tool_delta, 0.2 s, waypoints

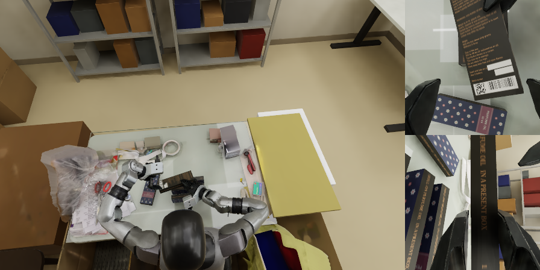R -105 979 364, -79 32 53, -13 -92 36, 23. L -204 940 370, 53 85 4, 7 0 -100, 80. Camera 1124, -1 84 54, 100 2 0

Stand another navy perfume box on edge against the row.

R504488489519498515488 L476498501501487521501
